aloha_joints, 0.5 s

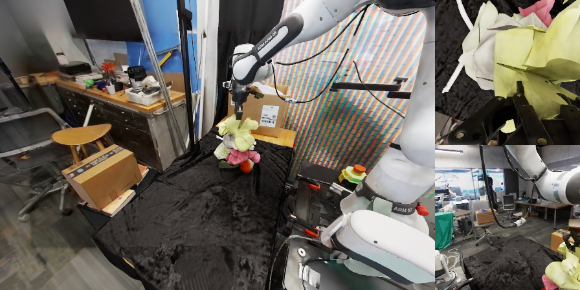R joints -22 18 5 -115 0 133 -47, 571 -167 238, -2 3 -100, -50 87 3, 28. Camera 283 538 616, 41 -71 -57, -86 -51 2
[-0.376, 0.318, 0.089, -2.012, 0.002, 2.318, -0.817, 0.31]

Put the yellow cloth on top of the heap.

[-0.364, 0.404, 0.071, -1.988, -0.040, 2.400, -0.798, 0.00]
